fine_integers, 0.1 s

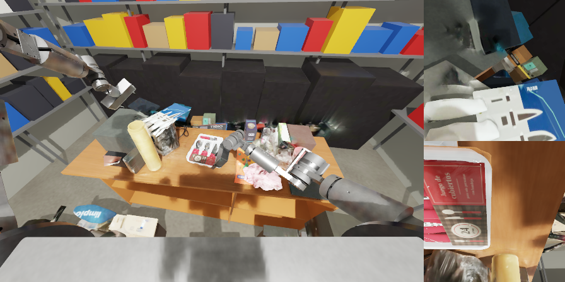R 616 -1 149, 11 42 -90, -97 24 0, 96. L 844 521 480, 74 21 -64, 59 -67 46, 96. Base. Camera 58 2 928, 69 2 -72, 0 -100 -2
61610,-61,14934,-16967,21762,3897,9600,84410,52099,48001,24341,11983,12599,9581,0,0,0

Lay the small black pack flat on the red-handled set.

61591,-48,14933,-16976,21754,3903,9567,81588,56194,42896,21614,16461,10232,9600,22,-18,-4
